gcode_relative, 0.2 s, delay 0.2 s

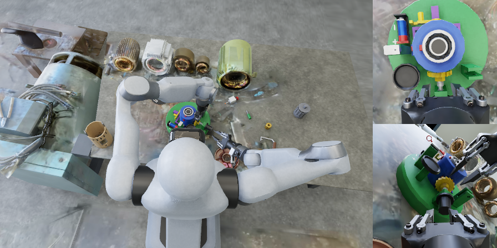R 399 -159 95, 69 59 -42, 68 -31 67, 30. L 474 -75 131, 1 1 -100, 86 -52 0, 42. Camera -170 2 1291, 46 0 -89, 2 -100 1

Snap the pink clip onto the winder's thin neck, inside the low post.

T1 G91 G1 X-8.8 Y-9.3 Z-1.0 A-0.5 B2.3 C0.6 S27.1
T2 G91 G1 X0.0 Y0.0 Z0.0 A0.0 B0.0 C0.0 S42.1
